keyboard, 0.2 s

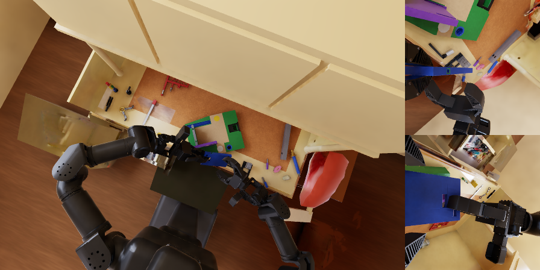R 82 977 -22, -74 28 61, 25 -73 64, 93. L 21 970 3, 86 44 -26, 9 -64 -76, 12. Camera 1126, 0 99 12, 100 0 0

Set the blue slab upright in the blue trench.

R> d1 r1 s1 L> x12
